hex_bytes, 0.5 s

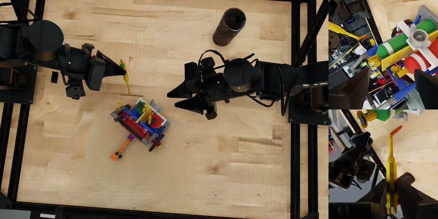R -109 564 168, 86 50 -7, -39 75 53, 11. L 28 605 100, -91 39 -15, 42 83 -37, 47. Camera 756, 0 99 12, 100 0 0

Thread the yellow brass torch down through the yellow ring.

90E6F76F196686EB9FFFF800800800800800800671
